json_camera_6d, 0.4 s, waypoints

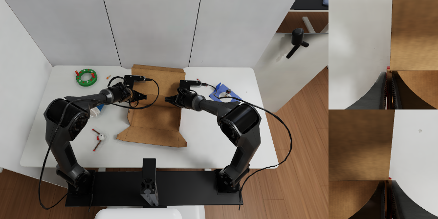R 88 -38 976, 5 2 100, 99 11 -5, 5. L -160 -64 990, 4 1 100, 99 10 -4, 5. Camera 933, 1 -48 -88
{"right": {"position": [0.088, -0.038, 0.976], "rotation": [0.108, -0.994, 0.010, 0.993, 0.108, -0.055], "gripper": 0.005}, "left": {"position": [-0.160, -0.064, 0.990], "rotation": [0.102, -0.995, 0.007, 0.994, 0.102, -0.040], "gripper": 0.005}}

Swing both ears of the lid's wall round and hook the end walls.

{"right": {"position": [0.084, -0.060, 0.988], "rotation": [-0.002, -1.000, 0.013, 1.000, -0.002, 0.009], "gripper": 0.000}, "left": {"position": [-0.164, -0.059, 0.986], "rotation": [-0.017, -1.000, 0.009, 1.000, -0.017, 0.021], "gripper": 0.000}}
